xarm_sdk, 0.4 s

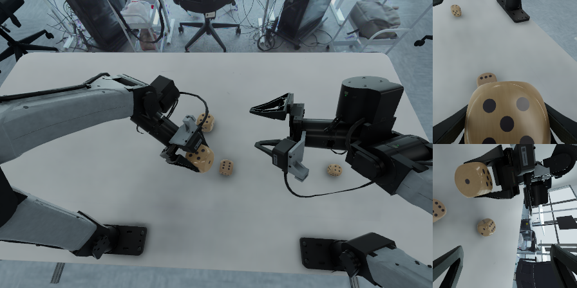R 258 -74 194, 23 90 -36, 41 24 88, 97. L 212 64 107, -38 -73 -57, -91 41 8, 61. Camera 64 1 551, 40 5 -92, 6 -100 -3
right.set_servo_cartesian([258.5, -74.3, 193.8, 112.2, -18.2, 158.5])
right.set_gripper_position(842)
left.set_servo_cartesian([212.5, 64.1, 106.9, 171.8, -54.7, -107.5])
left.set_gripper_position(526)

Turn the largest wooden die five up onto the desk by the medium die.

right.set_servo_cartesian([294.1, -110.5, 204.8, 124.6, -32.9, 135.2])
right.set_gripper_position(850)
left.set_servo_cartesian([210.1, 92.5, 42.6, 179.4, -42.5, -119.5])
left.set_gripper_position(177)
